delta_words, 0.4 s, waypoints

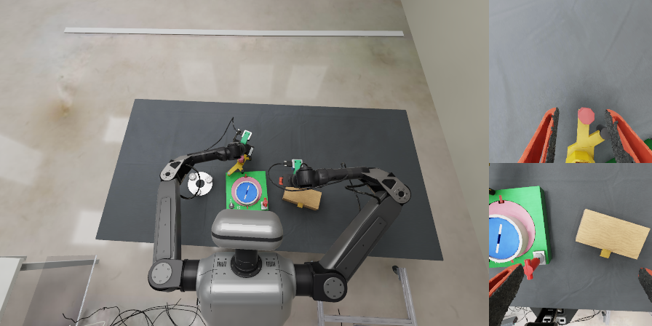R 203 928 273, 1 97 25, 100 0 -5, 97. L 1 1070 518, 24 82 53, 90 1 -43, 40. Camera 1225, 0 93 37, 100 0 0

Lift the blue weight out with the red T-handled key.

R left 11 down 14 near 3 tipnear 3 ccw 24 tipright 5 L near 2 tipaway 0 open 1
